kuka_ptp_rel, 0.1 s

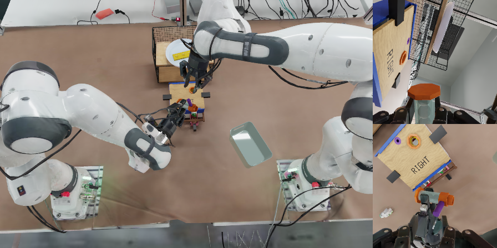R joints 102 10 -54 -109 31 112 74, 307 -14 299, -29 21 -93, -61 -79 1, 38. L joints -64 20 -11 -147 140 97 82, 298 13 182, 82 -57 0, 20 28 94, 27. Camera -185 17 1055, 40 -1 -91, -4 -100 -1

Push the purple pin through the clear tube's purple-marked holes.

R: PTP_REL {A1 -0.99, A2 0.10, A3 0.89, A4 0.25, A5 0.17, A6 -0.28, A7 -10.66}
R: GRIP(37.2)
L: GRIP(0.1)
